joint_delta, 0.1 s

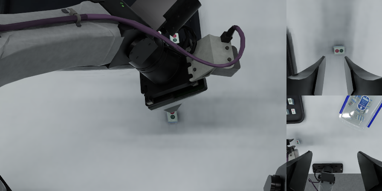R joints -11 85 111 -88 -5 -10, 271 -275 314, 49 0 -87, -1 -100 0, 87. L joints -48 95 59 -29 21 32, 199 -60 58, -1 -53 -85, -100 -6 5, 34. Camera -114 -1 717, 43 -1 -90, 0 -100 1

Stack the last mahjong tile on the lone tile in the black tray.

L477469466549471468501
